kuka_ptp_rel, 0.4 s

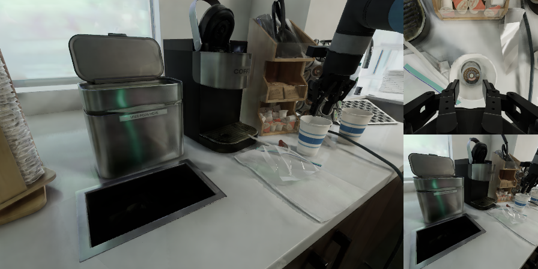R joints -209 -86 108 -121 -89 -11, 532 -134 149, 15 -7 -99, -31 -95 2, 36. Camera 261 453 307, 76 -50 -41, -54 -84 2

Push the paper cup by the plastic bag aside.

PTP_REL {A1 12.99, A2 -0.47, A3 9.94, A4 -15.64, A5 -18.54, A6 37.42}
